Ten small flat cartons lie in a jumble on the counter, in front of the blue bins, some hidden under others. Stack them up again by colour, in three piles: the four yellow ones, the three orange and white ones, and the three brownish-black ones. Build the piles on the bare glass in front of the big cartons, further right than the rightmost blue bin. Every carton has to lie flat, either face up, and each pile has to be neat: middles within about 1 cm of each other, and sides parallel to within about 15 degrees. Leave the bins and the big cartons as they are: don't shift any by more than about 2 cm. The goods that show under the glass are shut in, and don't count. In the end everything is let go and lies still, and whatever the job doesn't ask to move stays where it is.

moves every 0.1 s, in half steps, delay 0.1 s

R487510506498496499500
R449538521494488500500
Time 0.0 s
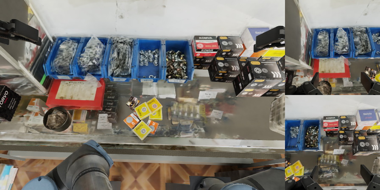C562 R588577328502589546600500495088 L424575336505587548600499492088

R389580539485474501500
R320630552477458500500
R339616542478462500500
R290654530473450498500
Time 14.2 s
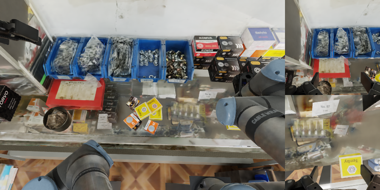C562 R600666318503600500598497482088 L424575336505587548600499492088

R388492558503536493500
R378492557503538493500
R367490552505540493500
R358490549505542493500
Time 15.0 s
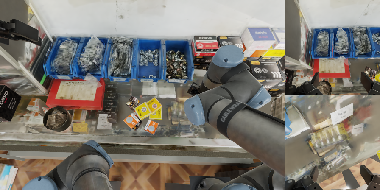C562 R569663331509600502587494451088 L424575336505587548600499492088

R330490513512544496500
R330488504512544496500
R331490496513542499500
R333490488513542499500
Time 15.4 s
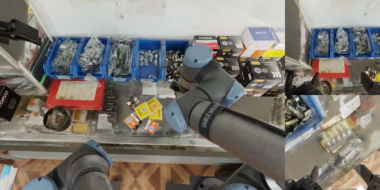C562 R549662334511599505576495436088 L424575336505587548600499492088

R338490482515540499500
R343490473515538501500
R352490468515536501500
R360492462514534503500
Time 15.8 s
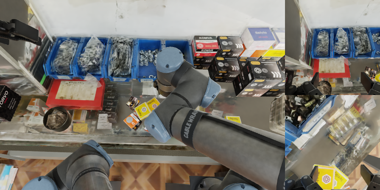C562 R529660332512599509564499423088 L424575336505587548600499492088

R372492460512532502500
R383494460511530504500
R395494460509526504500
R409496463509524504500
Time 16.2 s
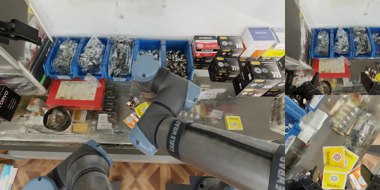C562 R513659328513598513553504415088 L424575336505587548600499492088

R425496467507520503500
R440498471506516502500
R458498480504510501500
R473500486502506501500
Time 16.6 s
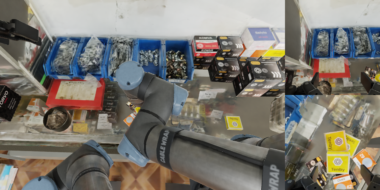C562 R504658324512598515545508411088 L424575336505587548600499492088

R486500492
R493500495
hold
hold
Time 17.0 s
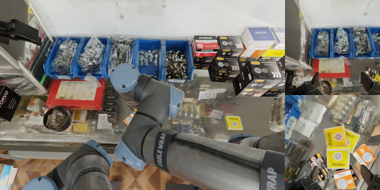C562 R501658322512598516544509411088 L424575336505587548600499492088

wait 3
R507510505
R514520508
R519528512
R525536514
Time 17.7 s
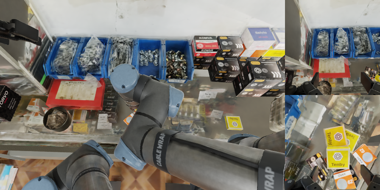C562 R501659323512598516544509411088 L424575336505587548600499492088

R527538514
R529540515
R525532514
R519536512
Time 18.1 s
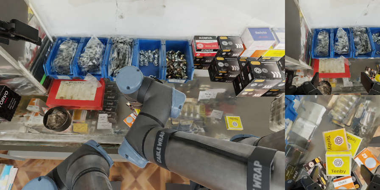C562 R504663324512598516544509411088 L424575336505587548600499492088

R515538510
R512542509
R510544508
R509538505
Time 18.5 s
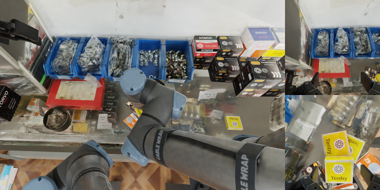C562 R506668326512598516544509411088 L424575336505587548600499492088

R507532505
R506520502498502499460
R504512501498502499460
R502504501498502499460
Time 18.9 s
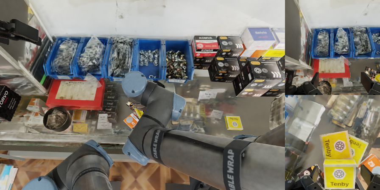C562 R507672326513598516544509410088 L424575336505587548600499492088

hold
R500496500500500500460
R500494500500500500460
R500484500500500500460
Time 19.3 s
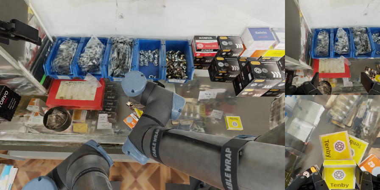C562 R507672326513598515543508410062 L424575336505587548600499492088

R500472500500500500460
R500460500
R500454500
R500460500
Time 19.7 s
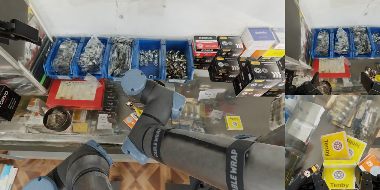C562 R507670326513598515543508410062 L424575336505587548600499492088

R500458500
R499458502
R499454502
R499450502
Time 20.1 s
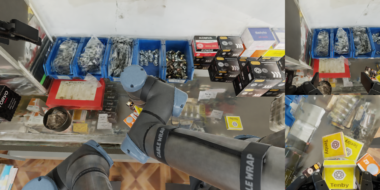C562 R507665326513598515543508410062 L424575336505587548600499492088

R499458502
R500470500
R500480500
R500490500
